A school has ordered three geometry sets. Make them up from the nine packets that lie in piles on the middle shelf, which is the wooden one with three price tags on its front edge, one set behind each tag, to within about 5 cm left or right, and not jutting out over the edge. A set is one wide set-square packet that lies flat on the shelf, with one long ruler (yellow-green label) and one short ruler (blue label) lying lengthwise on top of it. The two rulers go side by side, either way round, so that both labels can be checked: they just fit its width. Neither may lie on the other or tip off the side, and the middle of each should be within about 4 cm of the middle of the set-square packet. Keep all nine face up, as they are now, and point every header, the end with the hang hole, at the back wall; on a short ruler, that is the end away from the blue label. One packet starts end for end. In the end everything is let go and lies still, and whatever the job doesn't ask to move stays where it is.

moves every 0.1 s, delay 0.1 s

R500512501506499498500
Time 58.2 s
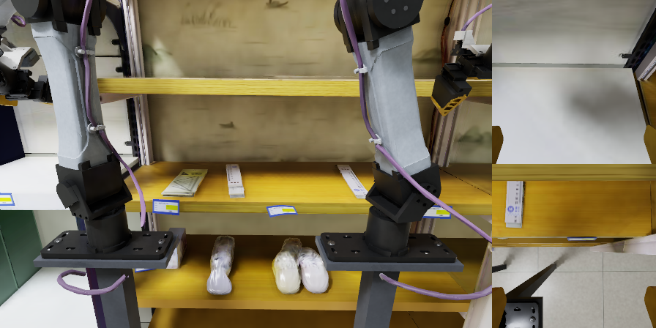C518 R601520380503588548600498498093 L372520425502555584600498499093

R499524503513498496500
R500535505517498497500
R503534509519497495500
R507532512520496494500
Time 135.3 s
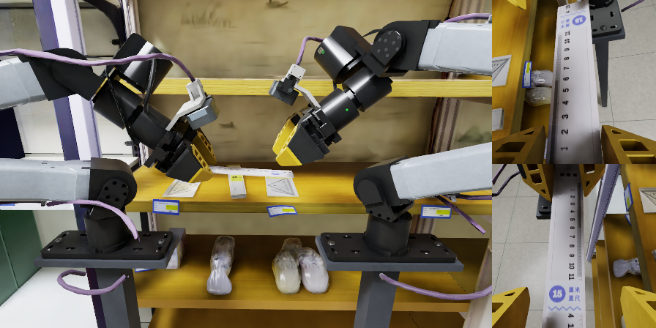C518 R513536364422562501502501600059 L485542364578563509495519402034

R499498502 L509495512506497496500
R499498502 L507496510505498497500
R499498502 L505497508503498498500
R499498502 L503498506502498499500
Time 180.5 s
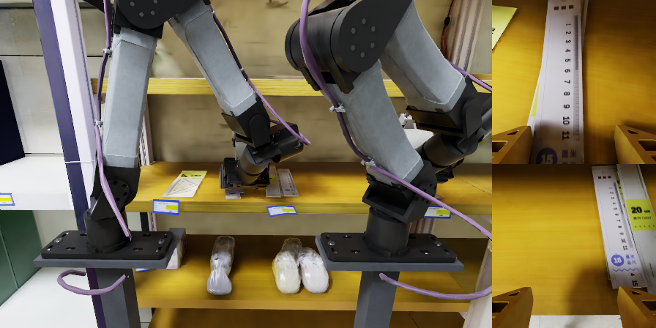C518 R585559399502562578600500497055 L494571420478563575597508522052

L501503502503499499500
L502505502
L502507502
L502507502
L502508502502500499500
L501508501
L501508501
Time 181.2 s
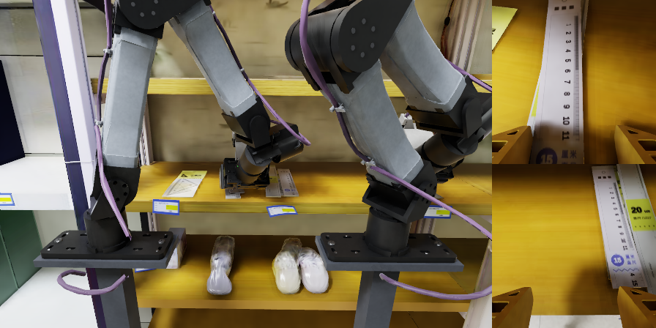C518 R585559399502562578600500497055 L494571420478562575597508522052

L501508501501500499477
L501508501501500499477
L502508500501500499487
L504508499
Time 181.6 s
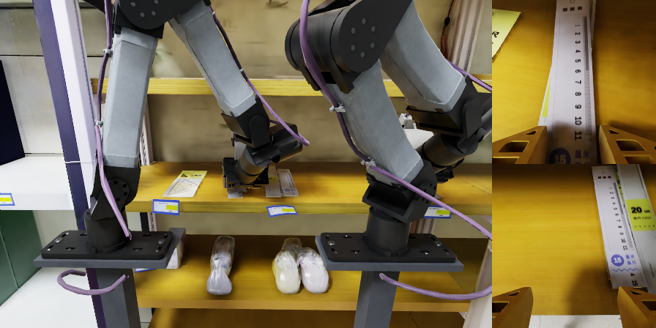C518 R585559399502562578600500497055 L493571421477562575597508522031

L504508499
L504509499
L504509499
L504509499
L504506499
L504502499
L504503499
L505502499
L505502499
L505502499
L505502499
L505502499
L505502499
L505502499
L508488501502500495500
L512474503503500493500
L512467499505500493506
L512460497508500492507
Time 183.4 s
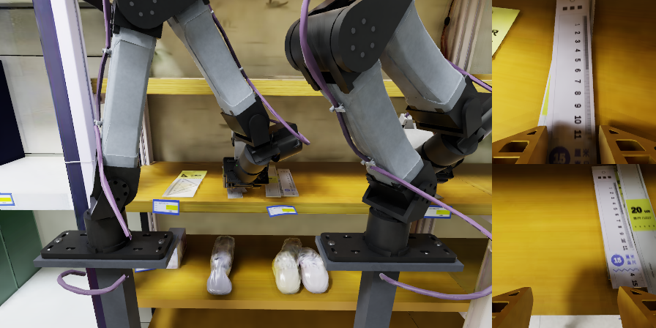C518 R585559399502562578600500497055 L493570420478563574597508522031

L507468494508499495519
L503479493507499498515
L499487494506499500508
L498488496506499500500
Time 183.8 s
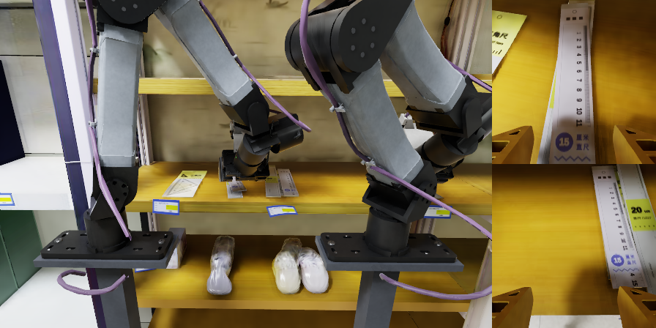C518 R585559399502562578600500497055 L493566418479564574597506522050

L499488498507499499500
L500491499506500499500
L501493501505500499500
L503495503505501499500
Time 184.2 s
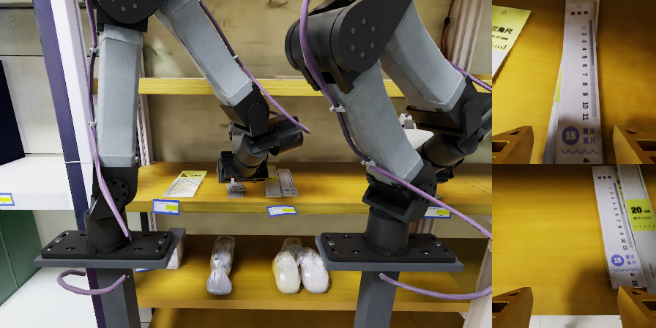C518 R585559399502562578600500497055 L492566416478564573597507523050

L504497504504501499500
L505496504504501499500
L506495504505501499500
L505495505506501499500
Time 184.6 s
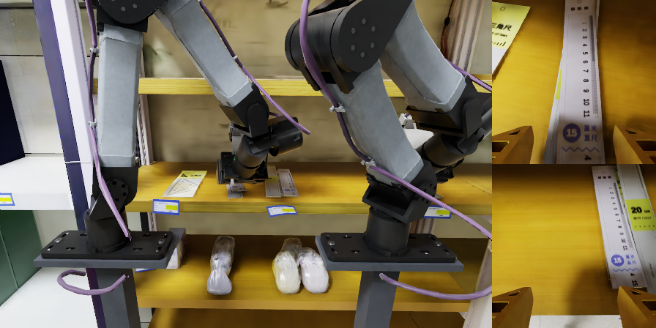C518 R585559399502562578600500497055 L492567416479565573597507522050

L505494505506501499500
L505494505506501499500
L505494504506501499500
L505494505506500499500
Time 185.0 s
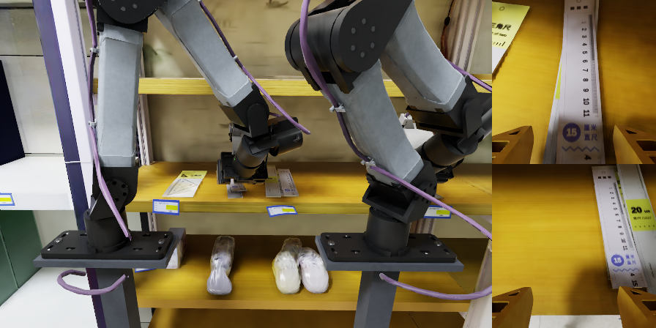C518 R585559399502562578600500497055 L492567416479566572597508522050

L505494505506500499500
L505494505506500499500
L505494505506500499500
L505494505506501499500
L505494505506501499500
L505494505506500499500
L505494505506500498500
L505494505506500498500
L505494505506500498500
L505494505506500498500
L505494505506500498500
L505494505506500499500
L505494505506500499500
L504494505506500499500
L504494505506500499500
L504494504506500499500
L504494504506500499500
L504494505506500499500
L504494505506500499500
L504494504506500499500
L504494505506500499500
L504494505506500499500
L504494504506500499500
L504494504506500499500
L504494504506500499500
L504494505506500499500
L504494505506500499500
L503494505506500500500
L502494504506500500500
L502495504505500500500
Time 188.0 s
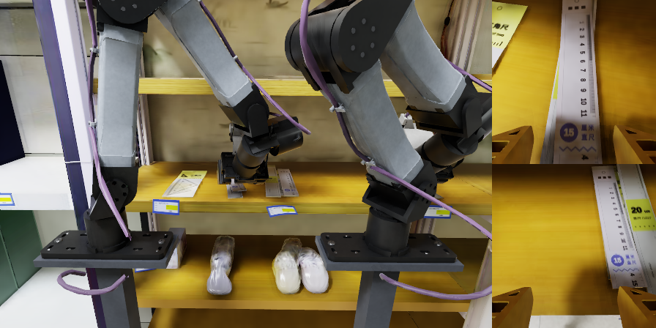C518 R585559399502562578600500497055 L493567416479565573597507521050

L501494504505500500500
L501495504505500500500
L502495504505500500500
L502494504505500500500
L502494504505500500500
L502494504505500500500
L502494504505500500500
L502494504505500500500
L501495504505500500500
L501496503504500501500
L500497502
hold
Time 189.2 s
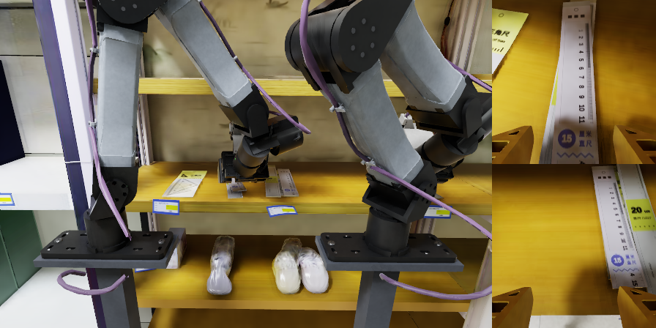C518 R585559399502562578600500497055 L493566417479563575597506522050

hold
hold
L499504506502501501500
L497508511503501501500
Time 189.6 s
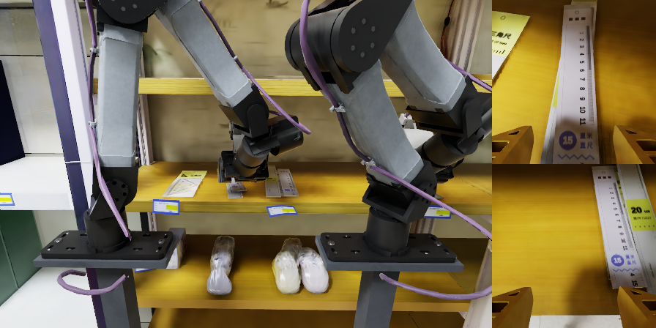C518 R585559399502562578600500497055 L493566417479562575597506522050

L497510511503501501500
L498512509501501500500
L501511507
L502510505499501498500
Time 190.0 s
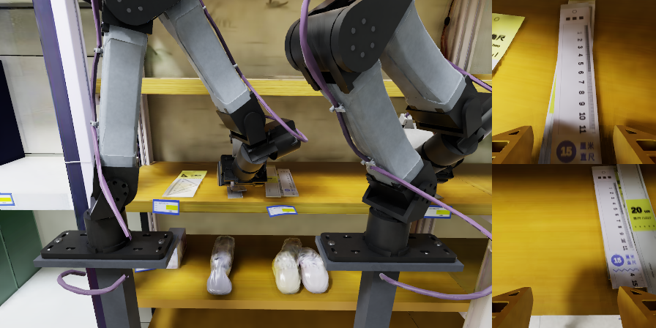C518 R585559399502562578600500497055 L492568419480561577598506520050

L502511503
L501511502
L501513501
L500511501
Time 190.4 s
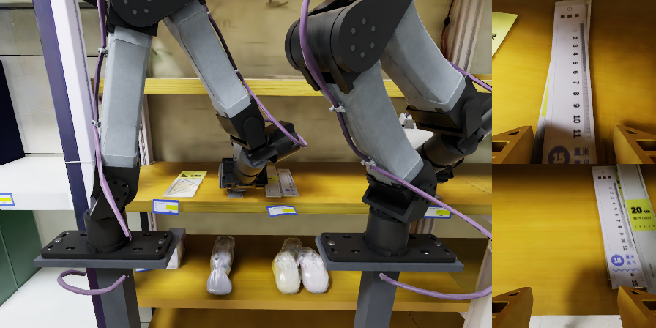C518 R585559399502562578600500497055 L493570420481560578598506520050

L500508501
L499507500497500499500
L498507500497500499500
L498507499497500500479
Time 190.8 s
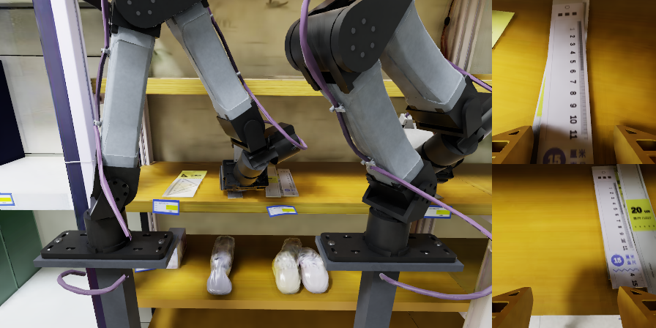C518 R585559399502562578600500497055 L493571420481560578598505520050

L498507499497500500479
L498507499497500500488
L498507499496500500495
L498507499496500500495
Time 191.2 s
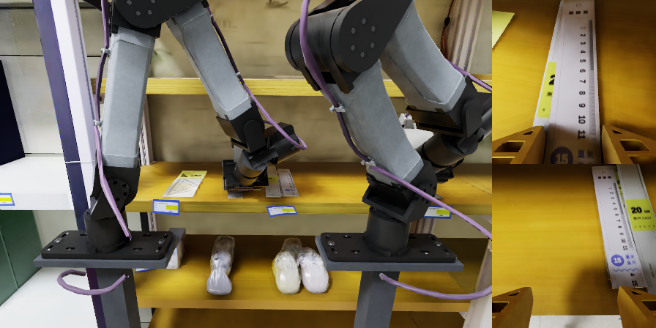C518 R585559399502562578600500497055 L493571421481560578598505520035

L498507499496500500495
L498507499497500499505
L498507499497500499500
L499505498497500499500
L499502498496500500500
L499502498496500500500
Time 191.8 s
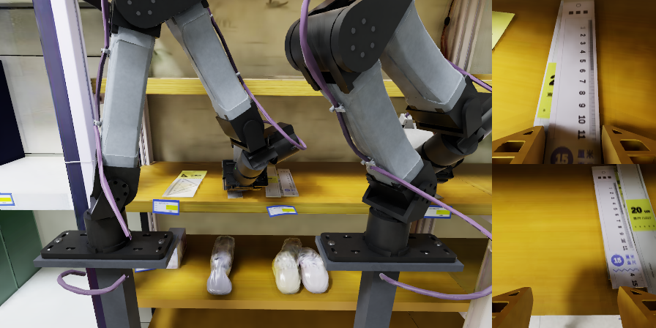C518 R585559399502562578600500497055 L493571421481560578598505520035

L499502498497500499500
L500502498497500499500
L500502498497500499500
L500502498497500499500
L500502498497500499500
L500502499497500499500
L500502498497500499500
L500502498497500499500
L500502499497500499500
L500502499497500499500
L500502498497500499500
L500502498497500499500
L500502498497500499500
L500502498497500499500
L500502498497500499500
L500502498497500499500
L500502498497500499500
L500501498
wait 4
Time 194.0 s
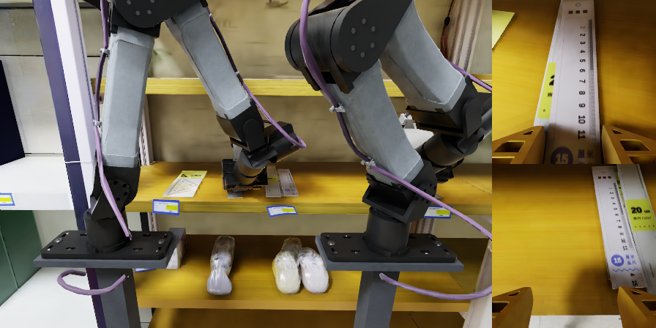C518 R585559399502562578600500497055 L493571421481560577598505520035

hold
hold
hold
hold
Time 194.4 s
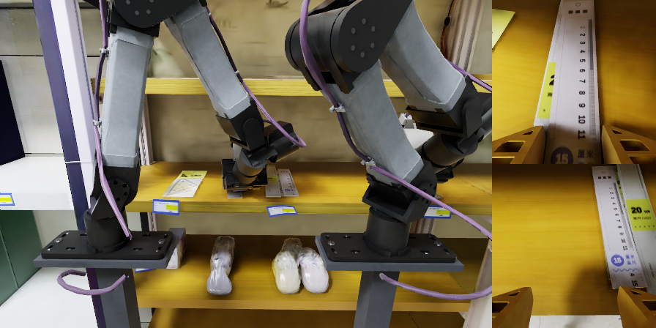C518 R585559399502562578600500497055 L493571421481561577598505520035

L504485502500500499500
L508469504501500497500
L503470493503500498500
L495474483506499500500
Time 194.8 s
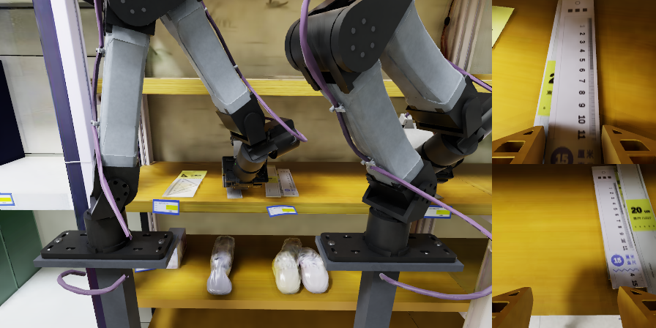C518 R585559399502562578600500497055 L494569420482565574598505519035

L482474475508499502500
L471471470508500503500
L458473482508504501500
L454477494508509500500
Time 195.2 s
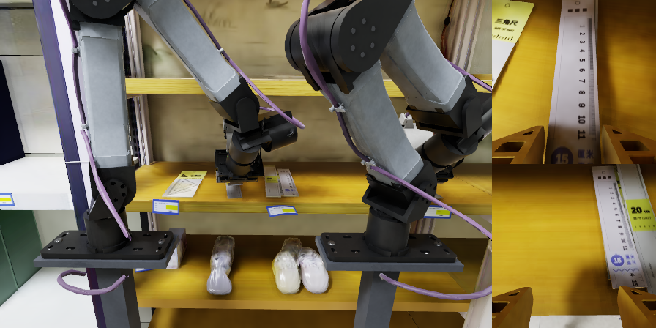C518 R585559399502562578600500497055 L489563410485566573598503518035

L464485503508510501500
L471490510508512501500
L478491515509515500500
L477491515510515499500
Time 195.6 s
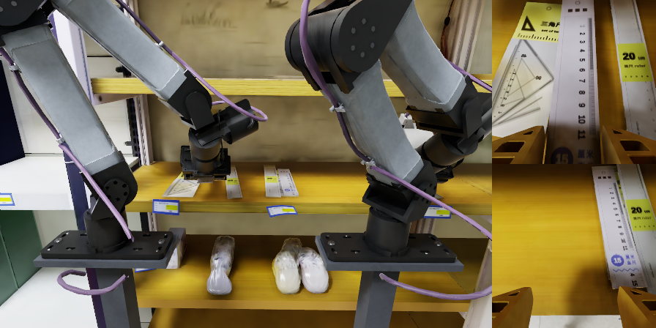C518 R585559399502562578600500497055 L473562407490567573599504510035

L486493520510513500500
L497495523509511501500
L501498523508509502500
L503497522509507500500
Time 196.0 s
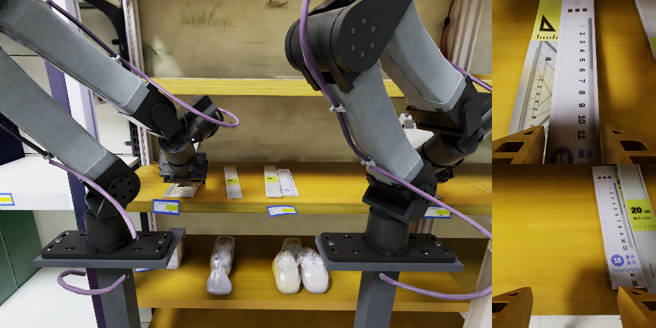C518 R585559399502562578600500497055 L464565409496568573600505501035

L504494522510505499500
L505491520511504499500
L506490519511503499500
L506491518512502498500
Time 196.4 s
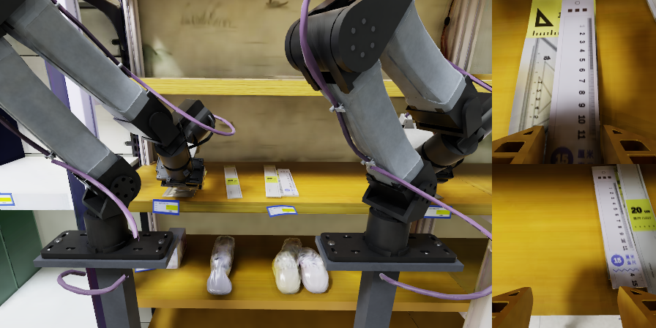C518 R585559399502562578600500497055 L463568411498569572600506496035

L505494518511500498500
L504495517511499498500
L504495516510499499500
L503493514510500499500
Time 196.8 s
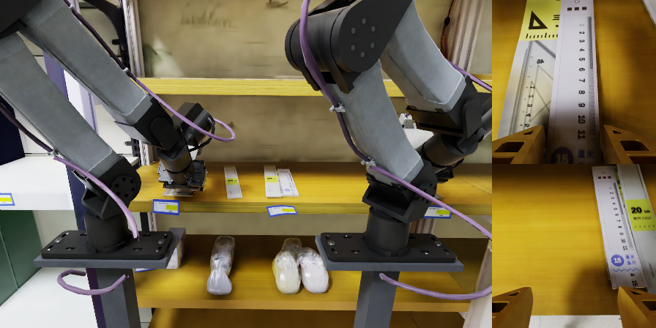C518 R585559399502562578600500497055 L463569412500568573600505495035

L502491513509500499500
L501490511509500499500
L501490511509499499500
L501490511509499500500
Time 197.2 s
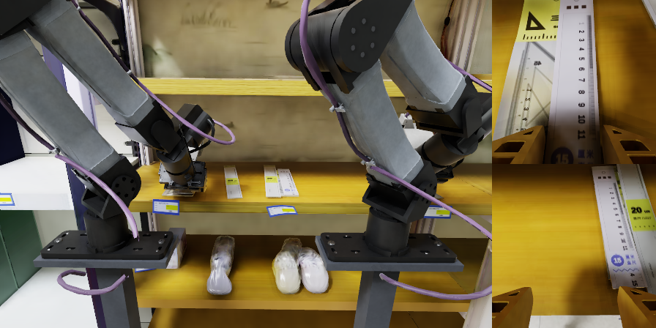C518 R585559399502562578600500497055 L464570413500568574600505495035

L501490511509499500500
L502489511509499500500
L501490511509499500500
L501490511509499500500
L501489511509499500500
L501489510509499500500
L501489510509499500500
L501489510509499500500
L501489510509499500500
L501489511509499500500
L501489511508499500500
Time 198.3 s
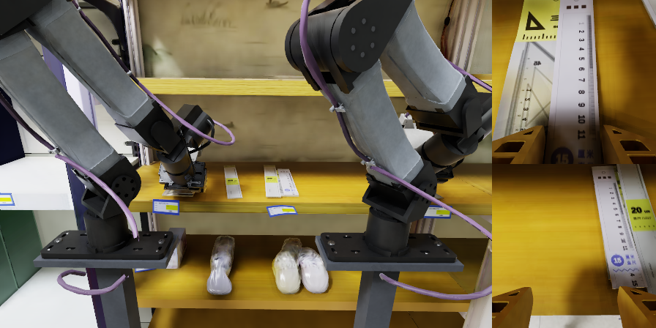C518 R585559399502562578600500497055 L464570413500567574600505495035

L501489511508498499500
L502489510508498499500
L502489510508498499500
L501489510508498499500
L500489510508498499500
L501489510508498499500
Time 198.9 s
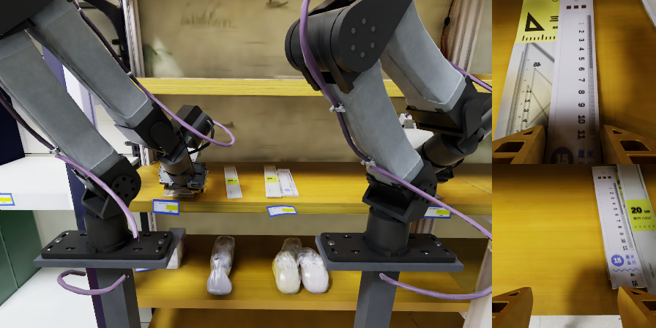C518 R585559399502562578600500497055 L464570413501567574600506494034

L501489510507498499500
L501489510507498499500
L501489510507498499500
L502489510507498499500
L501489510507498499500
L501489510507498499500
L501489510507498499500
L502489510507498499500
L501489510507498499500
L501489510507498499500
L502489509507498498500
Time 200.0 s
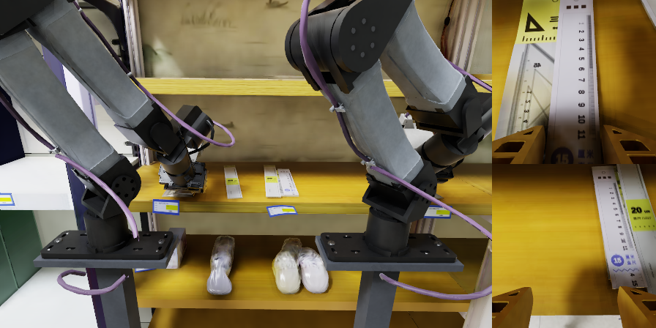C518 R585559399502562578600500497055 L464570413501567575600506494034

L502489509507498498500
L501489509507498498500
L501489509507498498500
L501489509507498498500
L501490509507498498500
L501489509507498498500
L501491508506498499500
L501492507505498499500
L501492507505498499500
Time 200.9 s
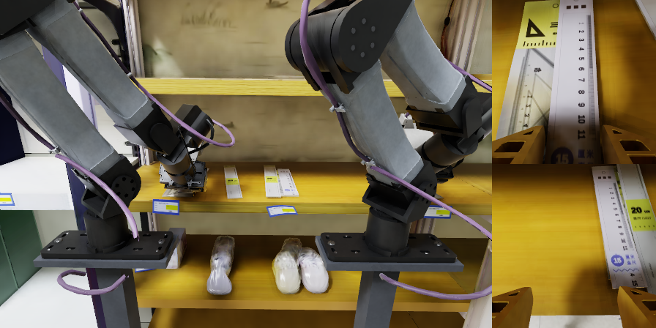C518 R585559399502562578600500497055 L464569414501565576600506494034

L501492507505498499500
L501492507505498499500
L502493506504498499500
L502493506504499499500
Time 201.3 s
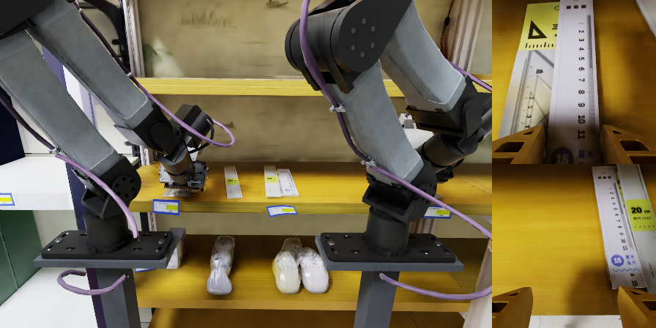C518 R585559399502562578600500497055 L464569414500565576600506495034

L502493506504499498500
L502493506504499498500
L502493506504499498500
L502493506504499498500
L502493506504499498500
L502493506504499498500
L502493506504499498500
L502494505504499499500
L501495504503499499500
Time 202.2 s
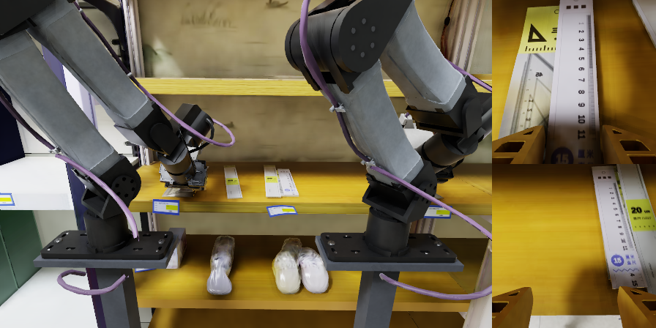C518 R585559399502562578600500497055 L464568415501564577600505495034

L500497503
L500498501
hold
hold
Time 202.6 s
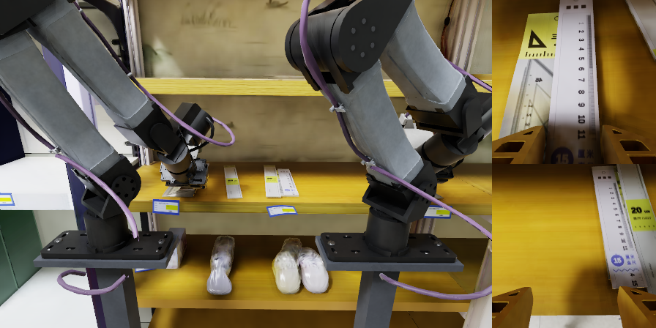C518 R585559399502562578600500497055 L464568415501562578600504495034

L499501501
L500503501
L500504501
L499506500
L499503500500499500514
L499502500500499500511
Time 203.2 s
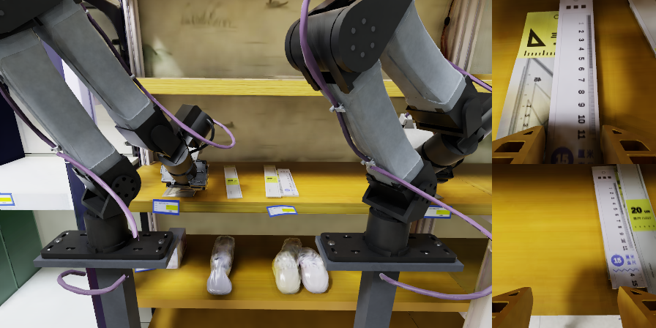C518 R585559399502562578600500497055 L464569416501562578600505496036

L499501500500499500507
hold
hold
hold
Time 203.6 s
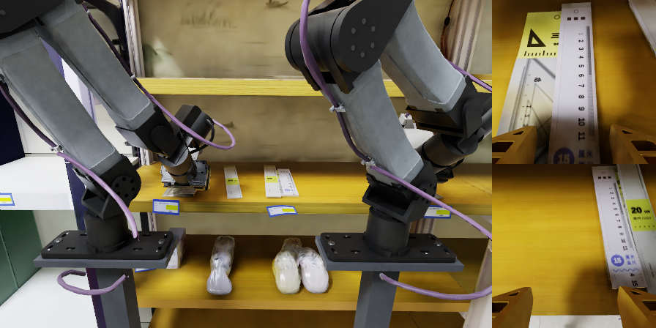C518 R585559399502562578600500497055 L464569416501562578600504496046

L503485502502499499500
L506468504504499497500
L514461495504498496500
L522460485502498497500
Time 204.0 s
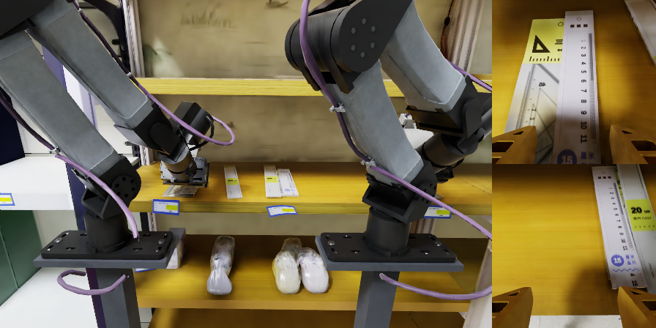C518 R585559399502562578600500497055 L465564416501559581600503497046

L529480480497495500506
L527497481494491502506
L525504487495487502500
L526507490497486501507
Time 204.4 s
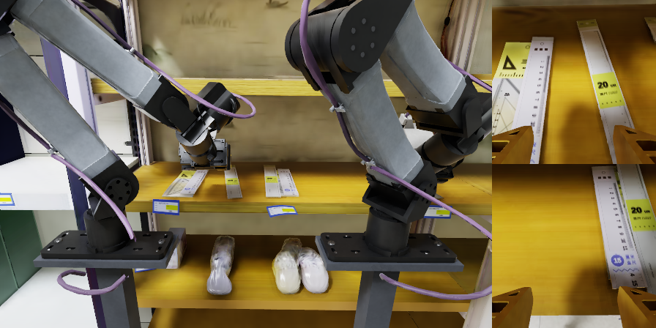C518 R585559399502562578600500497055 L478557412504559581600499496050

L528501493500487497507
L528498496502488495500
L518498497502490497500
L511503496502492498500
